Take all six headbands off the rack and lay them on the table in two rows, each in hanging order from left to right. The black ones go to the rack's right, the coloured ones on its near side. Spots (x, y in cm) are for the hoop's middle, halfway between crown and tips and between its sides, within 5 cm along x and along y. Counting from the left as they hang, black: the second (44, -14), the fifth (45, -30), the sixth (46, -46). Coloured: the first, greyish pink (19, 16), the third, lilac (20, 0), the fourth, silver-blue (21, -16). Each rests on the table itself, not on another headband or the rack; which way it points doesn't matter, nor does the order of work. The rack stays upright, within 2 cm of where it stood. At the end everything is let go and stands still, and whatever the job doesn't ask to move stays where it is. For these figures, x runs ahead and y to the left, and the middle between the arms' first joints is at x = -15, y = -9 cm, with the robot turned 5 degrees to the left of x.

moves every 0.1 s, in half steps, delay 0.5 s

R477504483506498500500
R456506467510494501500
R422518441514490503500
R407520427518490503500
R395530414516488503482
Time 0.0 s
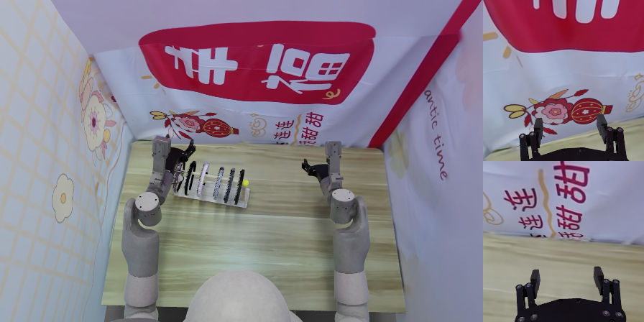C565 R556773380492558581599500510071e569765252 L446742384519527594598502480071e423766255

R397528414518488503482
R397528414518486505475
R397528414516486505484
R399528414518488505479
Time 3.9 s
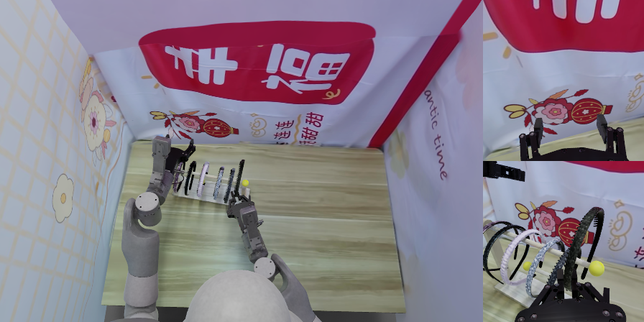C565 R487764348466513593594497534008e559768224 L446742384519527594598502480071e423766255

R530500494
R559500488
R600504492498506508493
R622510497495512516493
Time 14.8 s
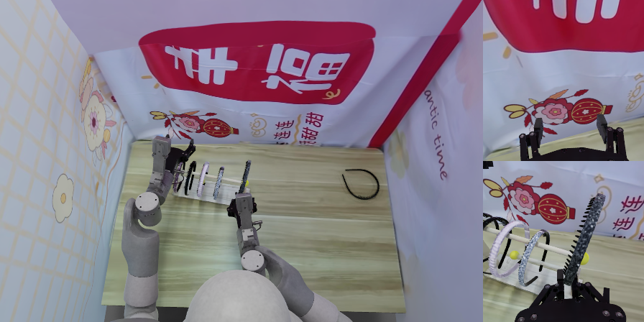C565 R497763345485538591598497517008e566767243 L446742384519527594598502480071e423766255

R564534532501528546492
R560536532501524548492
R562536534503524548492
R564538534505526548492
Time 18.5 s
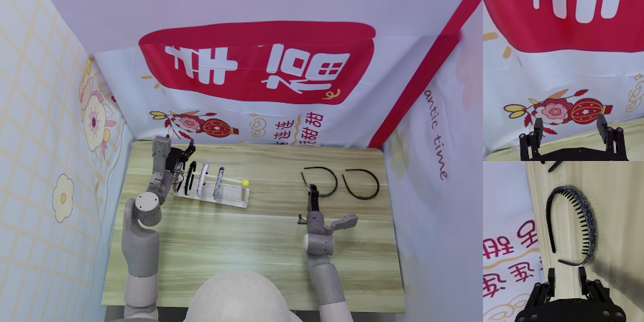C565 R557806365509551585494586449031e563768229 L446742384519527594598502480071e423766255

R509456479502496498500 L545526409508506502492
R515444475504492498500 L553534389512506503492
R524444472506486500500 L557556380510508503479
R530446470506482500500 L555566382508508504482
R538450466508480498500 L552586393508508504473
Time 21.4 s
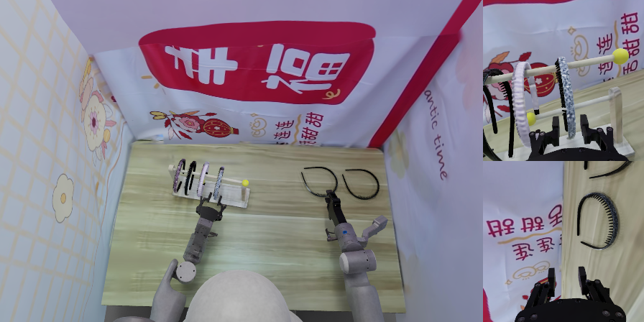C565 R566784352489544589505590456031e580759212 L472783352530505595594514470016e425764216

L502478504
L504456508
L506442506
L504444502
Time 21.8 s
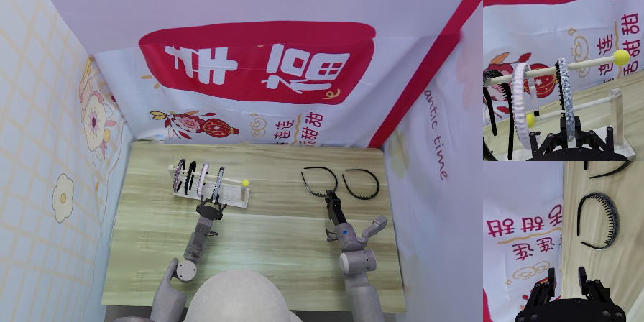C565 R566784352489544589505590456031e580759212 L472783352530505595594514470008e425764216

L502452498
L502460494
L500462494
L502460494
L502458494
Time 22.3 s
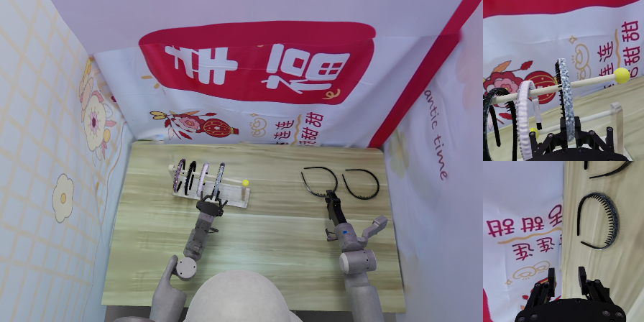C565 R566784352489544589505590456031e580759212 L473773353530505595594514470008e425764216

L502456492
L502474494
L500492496
hold
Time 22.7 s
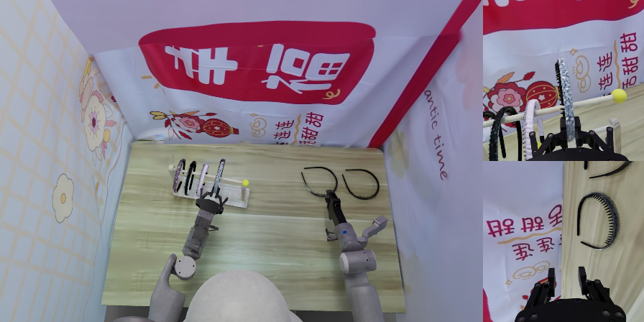C565 R566784352489544589505590456031e580759212 L473765352530505595594514470008e425764215

hold
hold
hold
L530500494
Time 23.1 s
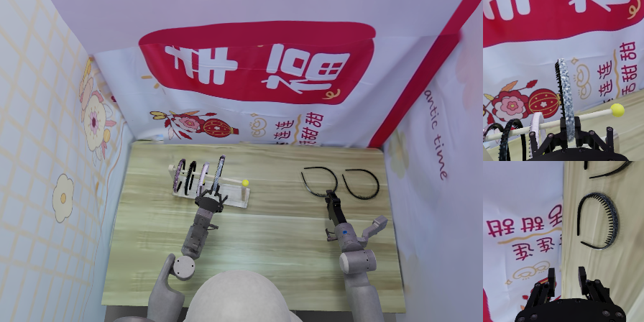C565 R566784352489544589505590456031e580759212 L474760351530505595594514470008e425764215

L558500491
L595498484
L617498481
L625500476495504490493e538512526
L619502473493508484493e528512528
L580508471486516473493
L542518469478520459493
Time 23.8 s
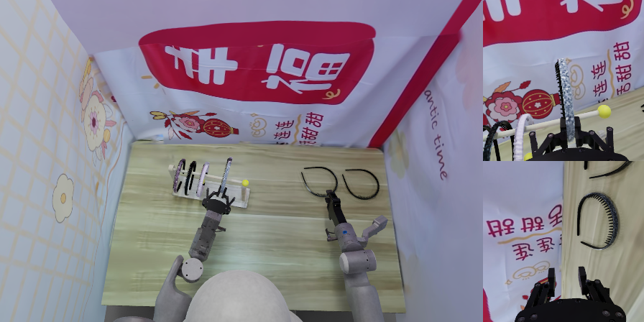C565 R566784352489544589505590456031e580759212 L482760350530505595594515470008e428765215

L512524471473516458493
L506528472471512458493e473494488
L504530472469510458493e471494490
L506532472470510460492
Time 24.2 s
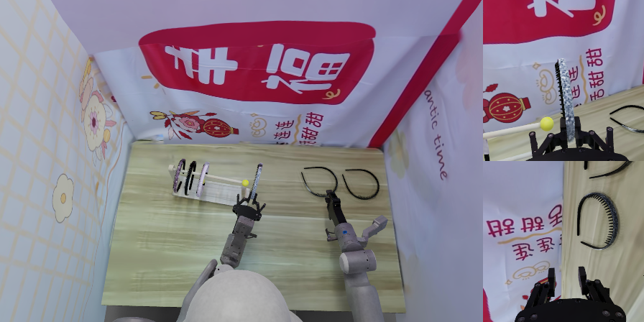C565 R566784352489544589505590456031e580759212 L505761344535506594594505465008e435766218

L504534472468506460493
L504538472464504460492e495492480
L506540472462504460492e493494486
L508542471464502464492
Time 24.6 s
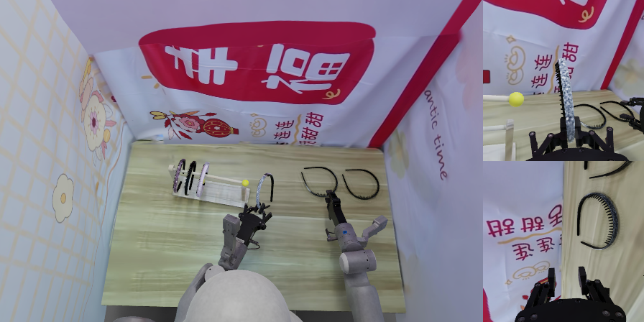C565 R566784352489544589505590456031e580759212 L510767337550512586582462457008e434765214

L510544471462500464493
L512546471460498462492e503494486
L510548471460496464492e497494490
L514554469460498466492
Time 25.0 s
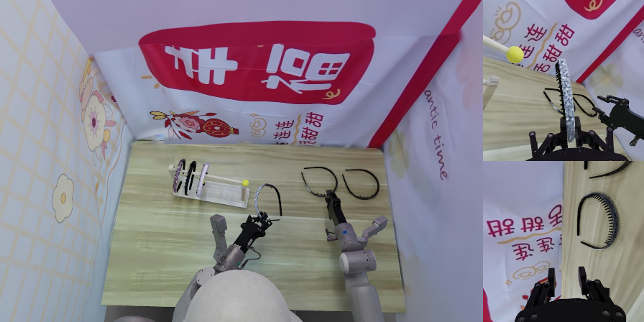C565 R566784352489544589505590456031e580759212 L512774331559516579563429468008e433763210

Re500500498 L509534481477498481492e496498498
L507538484477496481493e490500503
L517556475464496472493
L515566477469498478493
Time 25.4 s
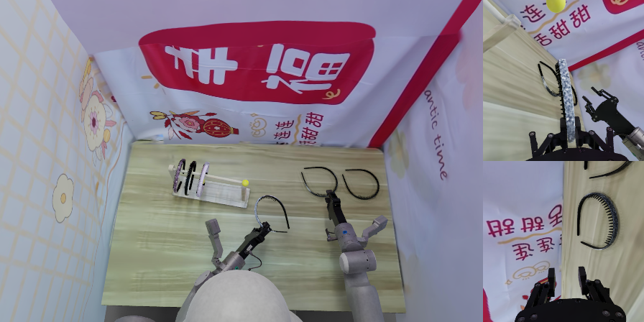C565 R566784352489544589505590456031e580759212 L515783325563521574539408493008e435762206

L507564486479498485492e491506515
L502548496490498493493e477510521
L502534498
L502516500502500500523
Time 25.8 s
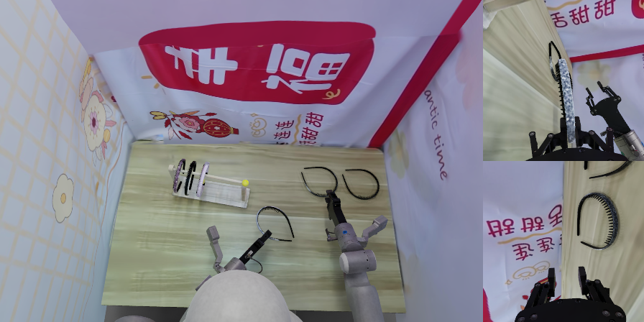C565 R566784352489544589505590456031e580759212 L517792320566526570521403515008e434761206

L502506502500500500523
L502500502500500500518
L500498502500500500505
hold
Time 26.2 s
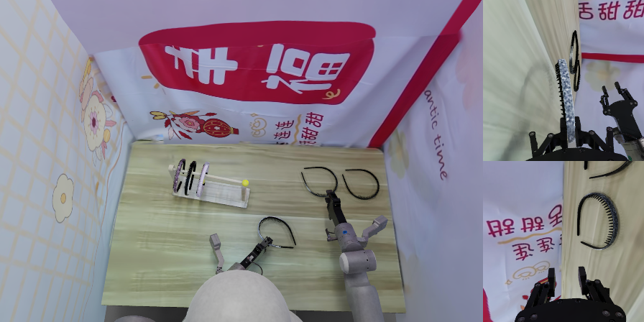C565 R566784352489544589505590456031e580759212 L518802318567528569514404525008e434762207

hold
hold
L500504500491500511500
L498510498479500521500
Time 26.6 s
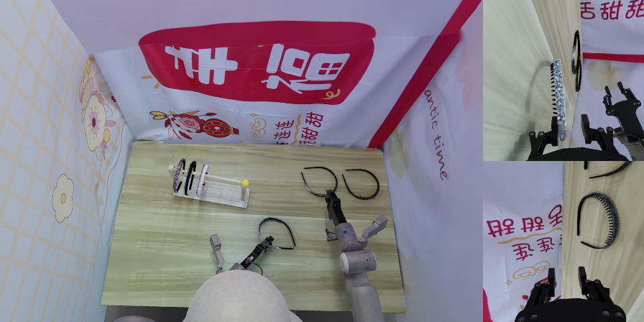C565 R566784352489544589505590456031e580759212 L518803318567527569514404524030e434762208

L491504489479500521500e484502507
L483504479479500519500e472502508
L478502475487502513500
L479494477496500504500
L485502483
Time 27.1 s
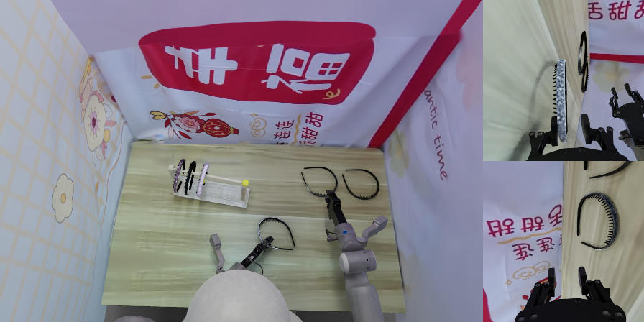C565 R566784352489544589505590456031e580759212 L518805318564539566522408532031e433762208

L492504494
L496502500
L498502498
hold
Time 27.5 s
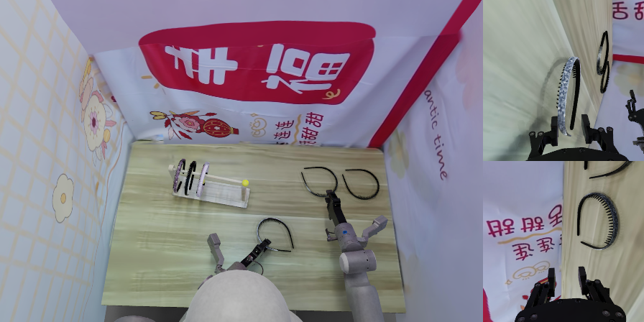C565 R566784352489544589505590456031e580759212 L514805314561550562530414541031e431762208

hold
hold
hold
L482480501506500504500
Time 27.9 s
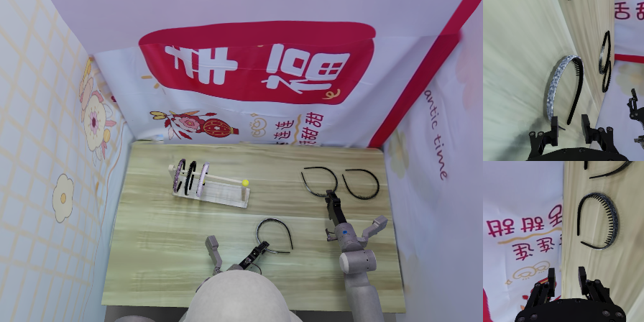C565 R566784352489544589505590456031e580759212 L513805313560551561531414541031e429761206

L466458500514500507500
L447456517529500518500
L436462532542498526500
L434472538544496529500
L436480538542496532500
L438484540540494536500
L436488540538492538500
L440486540536492538500
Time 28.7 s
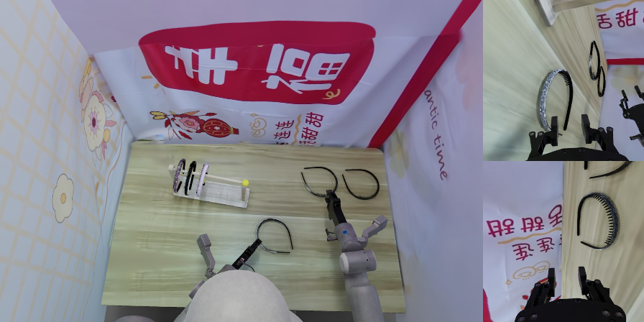C565 R566784352489544589505590456031e580759212 L503797317553544572542412523031e422759205

L440488540534490540500
L438488540531486542500
L438488540529486544500
L440488542527484544500
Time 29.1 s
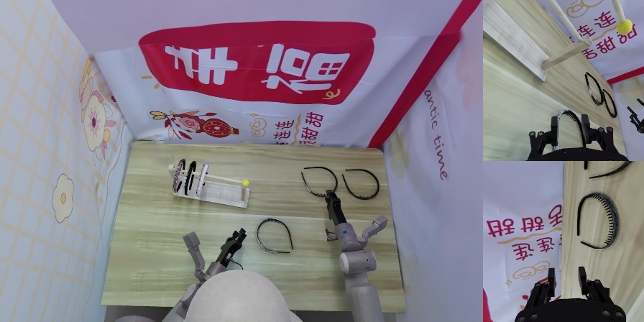C565 R566784352489544589505590456031e580759212 L489792325539532586564423500031e416757206

L440490542525482547500e517514515
L442488542523482547500
L440488542519480545500
L452490535514482535500
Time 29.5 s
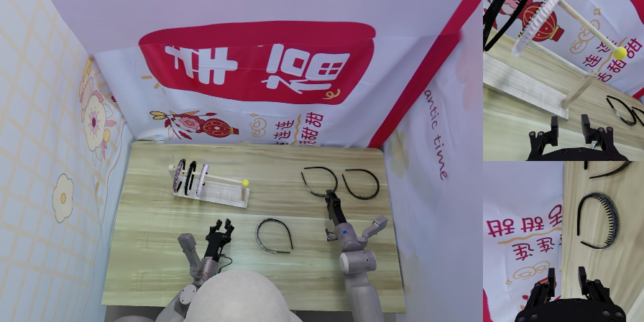C565 R566784352489544589505590456031e580759212 L477790332524521595583445491031e415758208

L466492528510486527500
L483498517505494516500
L496500508
hold
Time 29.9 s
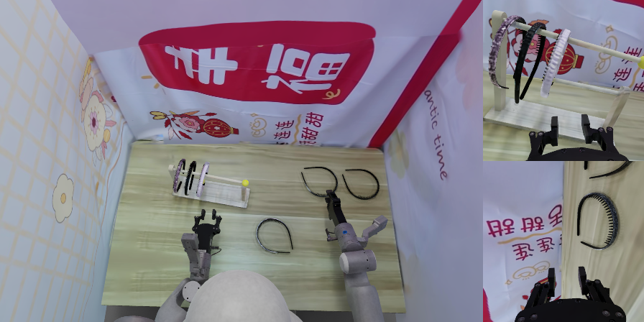C565 R566784352489544589505590456031e580759212 L462787341504507600599484497031e418761212

hold
hold
L497498514
L492498527500502500500
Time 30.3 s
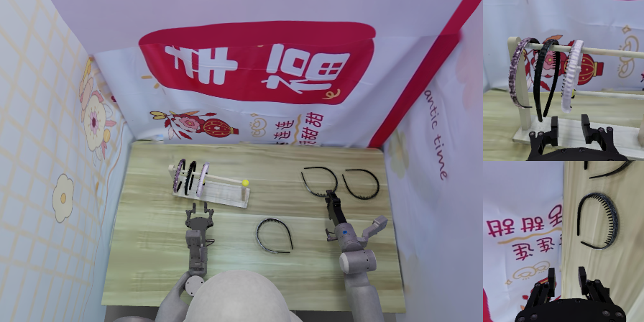C565 R566784352489544589505590456031e580759212 L458786345497503600600496503031e419762215

L490500541
L493502549
L497498542
L498498532
L499500518500500500469
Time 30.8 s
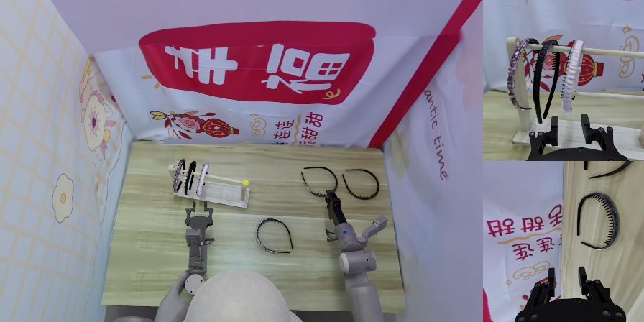C565 R566784352489544589505590456031e580759212 L458786347498503600600496502031e419763216

L500500506500500500469
L500502500498500500482
L500502500498500500493
L500502500500500500493
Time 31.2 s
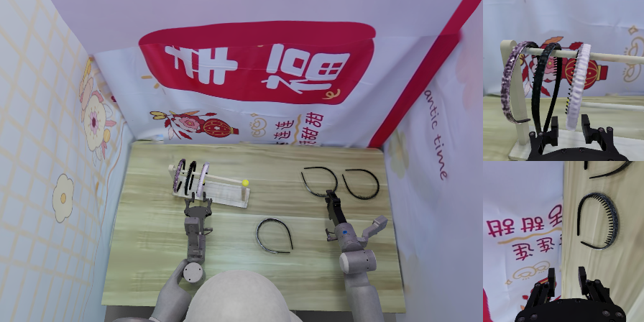C565 R566784352489544589505590456031e580759212 L457786355498503600600496502031e420765222

L500502500500500500493
L513490485
L526476470
L528466464
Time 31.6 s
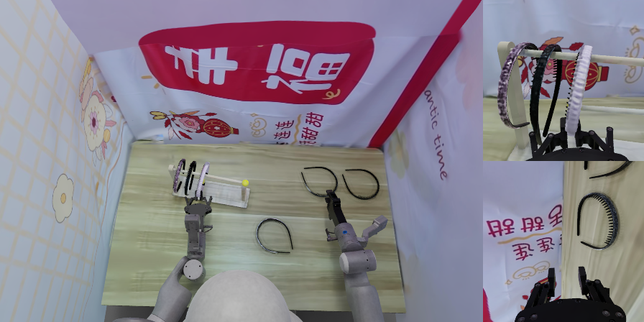C565 R566784352489544589505590456031e580759212 L457786356498503600600497502008e420765223

L520462469
L511462475
L503466482
L501466488
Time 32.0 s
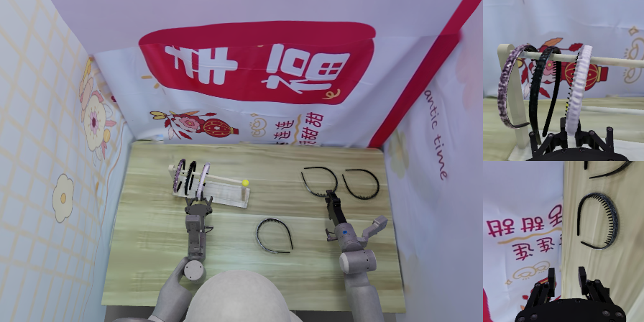C565 R566784352489544589505590456031e580759212 L459784354498503600600497502008e420765222

L504462492
L508452500
L510442505
L508436500
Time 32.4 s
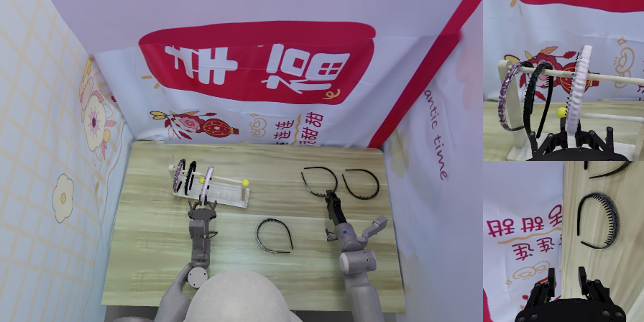C565 R566784352489544589505590456031e580759212 L461776349498503600600497502008e420764217

L506436492
L503450488
L501462486
L501466484
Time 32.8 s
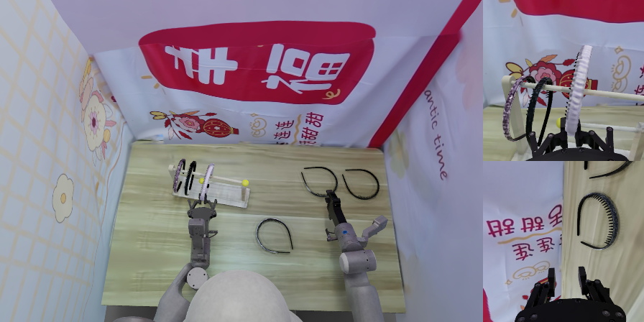C565 R566784352489544589505590456031e580759212 L463767349498504600600497502008e419763216

L501466484
L501466484
L501466484
L501480490
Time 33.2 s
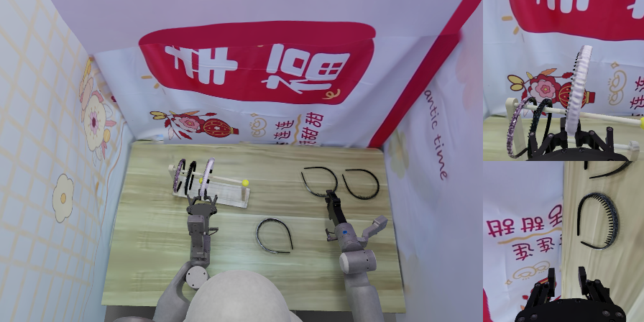C565 R566784352489544589505590456031e580759212 L463757347498503600600497502008e420763216

L502494496
L500500498
hold
hold
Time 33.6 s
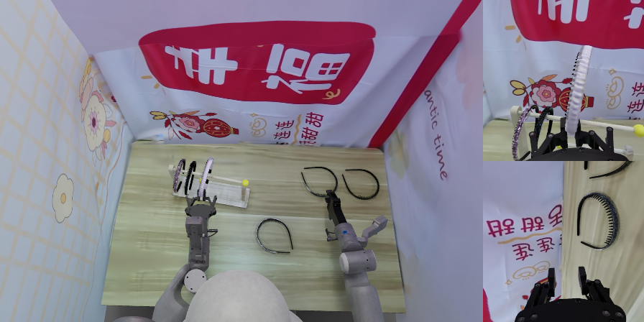C565 R566784352489544589505590456031e580759212 L463750344498503600600497502008e419762214

L507502490501504488493
L517504481503506476493
L524516470498508462493
L532524464495510452493
L532532462491510450493
L530540462485510451493
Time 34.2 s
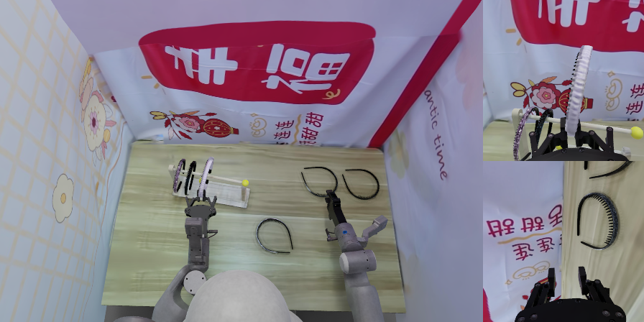C565 R566784352489544589505590456031e580759212 L464749343500502600600493500008e419761212

L528544464481508451493
L528544464479508451493
L526546466475506453493
L522550469473504456493
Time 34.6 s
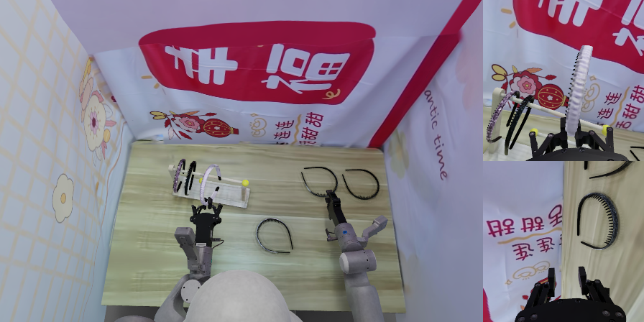C565 R566784352489544589505590456031e580759212 L469752337506503600594465495008e420759207

L520552471473500458493
L516556473470500460493
L516560473468498460493
L515560475468496462493
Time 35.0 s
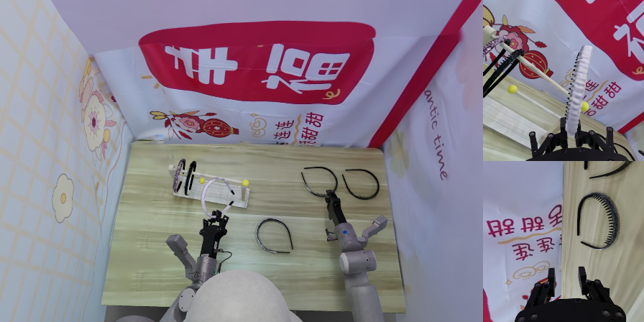C565 R566784352489544589505590456031e580759212 L476763329517516597571430499008e421754199

L517570475466494462493
L513572479464492464493
L511580481464490468493
L507586484466488472493
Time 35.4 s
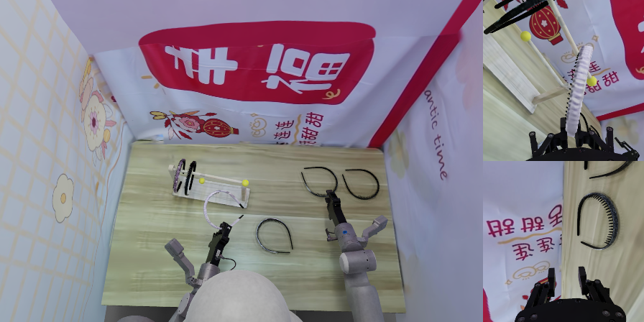C565 R566784352489544589505590456031e580759212 L481775323525530592545412517008e424752194

L505578490477490479493
L500564498487494489493e495514516
L498546502494498494493e481514519
L498530502
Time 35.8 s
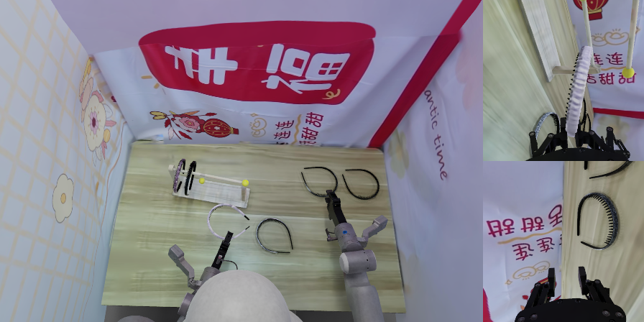C565 R566784352489544589505590456031e580759212 L484790318531546583519411542008e428751193

L500514502502500500524
L500504502500498502524
L500500502500498502518
hold
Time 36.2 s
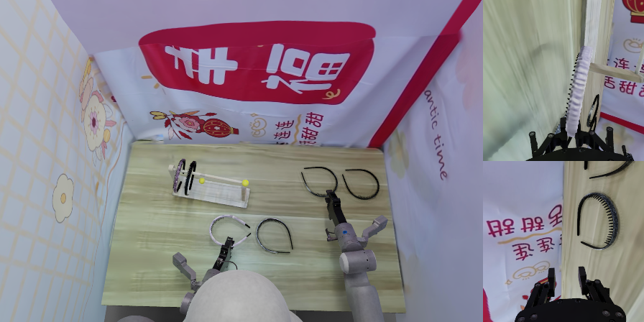C565 R566784352489544589505590456031e580759212 L485803316533553578507416554008e431753193

hold
hold
hold
L493498488
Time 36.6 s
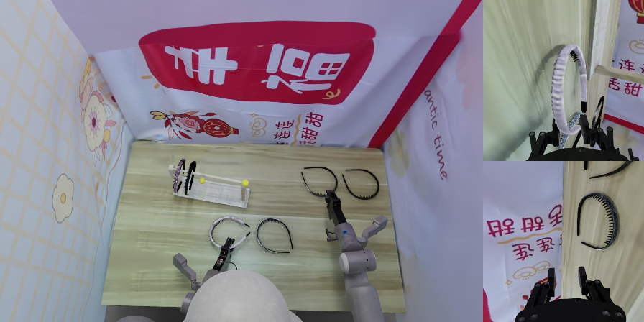C565 R566784352489544589505590456031e580759212 L485806316532553578508416554029e430753195

L488498475
L484502463e469476480
L484502461e467474480
L492502474
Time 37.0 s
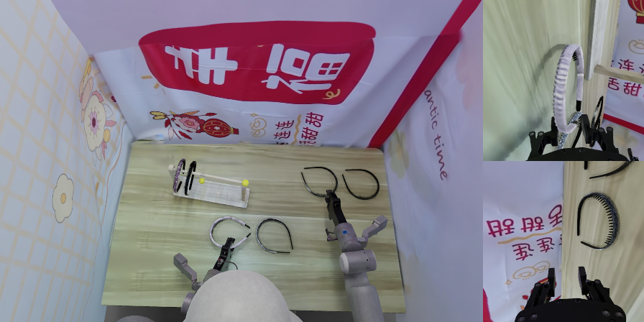C565 R566784352489544589505590456031e580759212 L485806316532553578508416554030e429753194

L497502490
hold
hold
hold
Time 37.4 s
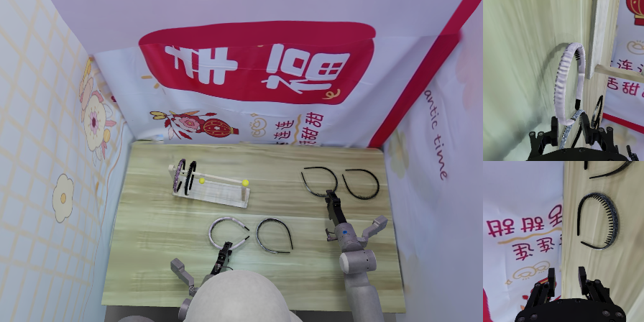C565 R566784352489544589505590456031e580759212 L483805311532553579507416553030e427750192

hold
L492480496504504506500
L482458495511508511500
L471452510520514525500
L462454526528518536500
L460460538532520538500
L462466542532520540500
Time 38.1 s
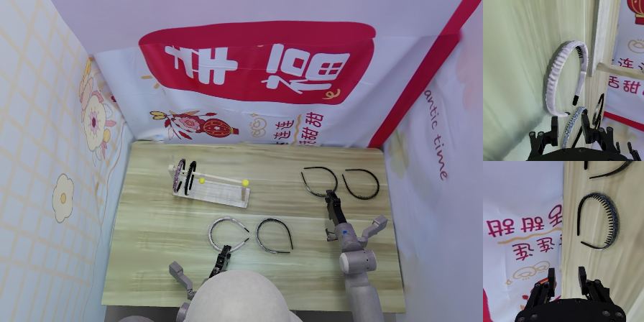C565 R566784352489544589505590456031e580759212 L482804309532552579509415552030e423748191

L462470542533516542500
L462472542533514542500
L462474540531514544500
L460476540531512546500
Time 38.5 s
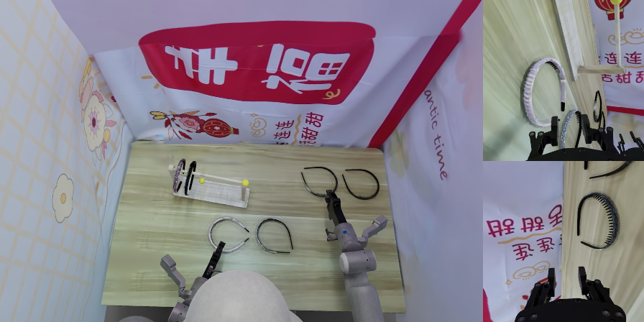C565 R566784352489544589505590456031e580759212 L475794313531544584535412534030e415746192

L460476542531510546500e481506523
L462476542529508546500
L462476540529506546500
L460476540529506546500
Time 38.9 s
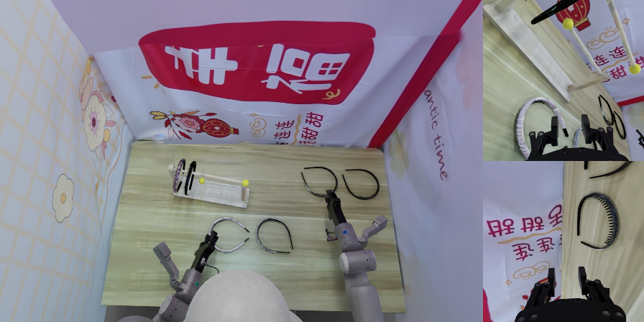C565 R566784352489544589505590456031e580759212 L467788322528533590564424508030e407747198

L460478542527504546500
L460478542527502548500
L460476542527500548500
L460476542527498546500
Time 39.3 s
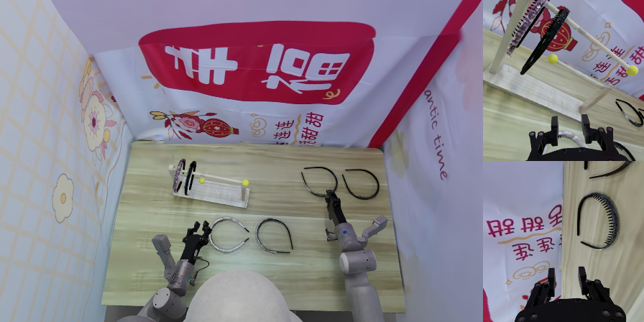C565 R566784352489544589505590456031e580759212 L460784329525523594584447491030e403747202

L468480536520498537500
L476486530516498529500
L487492517509498515500
L496498506
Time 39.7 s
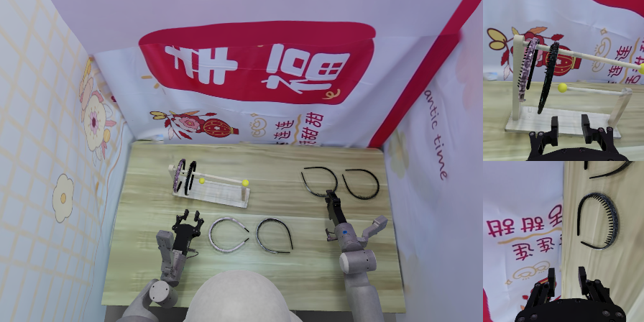C565 R566784352489544589505590456031e580759212 L451779338521511597597489480030e398749209

hold
hold
L501500516
L502498528500502500500
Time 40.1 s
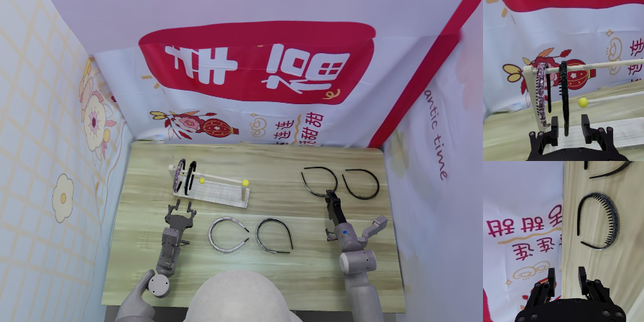C565 R566784352489544589505590456031e580759212 L446776343518504598598511481030e397750213

L506498540
L507500548
L508498540
L508496532
L505500516500500500470
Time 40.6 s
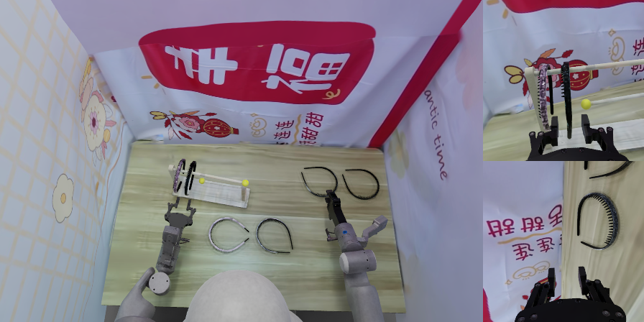C565 R566784352489544589505590456031e580759212 L446776346518504598598512481030e398751215

L502498506500500500470
L502500502500500500482
L500500500500500500492
L500500500500500500492
